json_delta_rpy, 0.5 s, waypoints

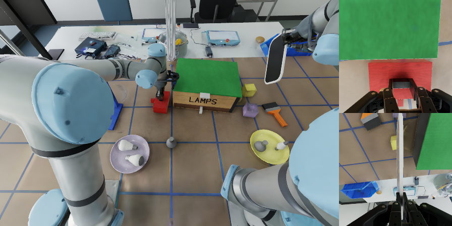R 591 -474 388, 61 -8 -79, 14 99 0, 7. L 562 65 75, 0 0 -100, -99 15 0, 34. Camera 1 -5 750, 55 3 -83, 1 -100 -2

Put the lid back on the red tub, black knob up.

{"right": {"position": {"x": 0.1, "y": -0.1, "z": -0.3}, "grip": 0.00}, "left": {"position": {"x": 0.2, "y": -0.1, "z": -1.6}, "rotation": {"roll": 0.0, "pitch": 0.2, "yaw": 0.1}, "grip": 0.06}}
